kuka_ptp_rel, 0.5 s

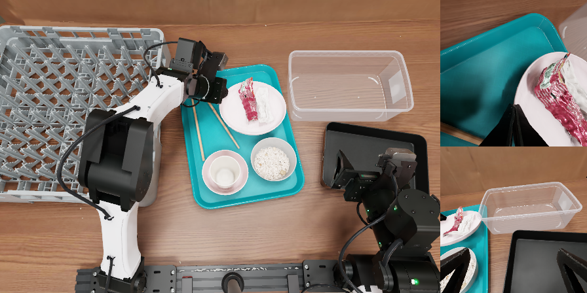R joints -1 19 19 -24 -1 7, 243 -263 193, 93 -4 -38, -8 -99 -9, 94. L joints -17 129 92 -23 27 -3, 488 22 53, 28 -58 -77, -44 -79 43, 4. Camera 71 36 790, 33 0 -95, -3 -100 -1

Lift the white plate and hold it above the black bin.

R: PTP_REL {A1 6.26, A2 15.37, A3 17.37, A4 -16.33, A5 3.46, A6 1.36}
L: PTP_REL {A1 -1.47, A2 -10.71, A3 -0.78, A4 -8.87, A5 -0.91, A6 -1.89}
L: GRIP(0.0)
